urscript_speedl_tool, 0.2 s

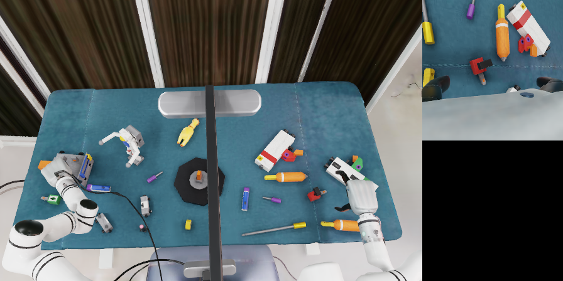R 416 1078 415, -45 78 43, 2 -48 88, 106, tips -15 67 144, -23 161 147, -24 69 86, -40 74 74, -55 78 62. L -509 1136 504, 9 95 28, -68 -15 72, 76, tips -11 79 137, 2 145 152, 10 72 83, 28 75 80, 45 79 71. Camera 1238, -1 87 49, 100 1 0

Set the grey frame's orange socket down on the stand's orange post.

speedl(in_tool([0.000, 0.000, 0.000, 0.00, 0.00, 0.00]), a=5) # right
rq_move(2) # right
set_thumb([0.000, 0.000, 0.000]) # right
set_index([0.000, 0.000, 0.000]) # right
set_middle([0.000, 0.000, 0.000]) # right
set_ring([0.000, 0.000, 0.000]) # right
set_little([0.000, 0.000, 0.000]) # right
speedl(in_tool([-0.022, 0.028, 0.007, 0.11, 0.38, 0.59]), a=5) # left
rq_move(20) # left
set_thumb([0.001, -0.020, 0.011]) # left
set_index([-0.002, 0.023, -0.003]) # left
set_middle([0.000, 0.000, 0.000]) # left
set_ring([0.000, 0.000, 0.000]) # left
set_little([0.000, 0.000, 0.000]) # left
